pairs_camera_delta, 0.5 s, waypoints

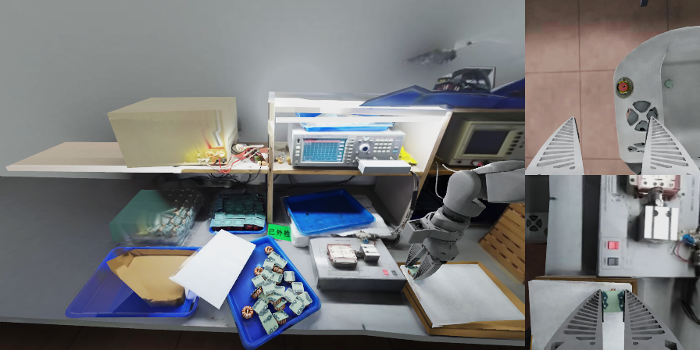R 485 306 678, -5 84 54, 0 -54 84, 35. L -248 766 484, -6 81 58, 100 9 -3, 119. Base. Camera 675, 0 -87 -49

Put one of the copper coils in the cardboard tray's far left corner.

R: position x=-1 y=+2 z=+1 rotation rx=-0.1 ry=+0.0 rz=+0.4 grip=-5 | L: position x=+0 y=+0 z=+0 rotation rx=+0.0 ry=+0.0 rz=-0.1 grip=-1
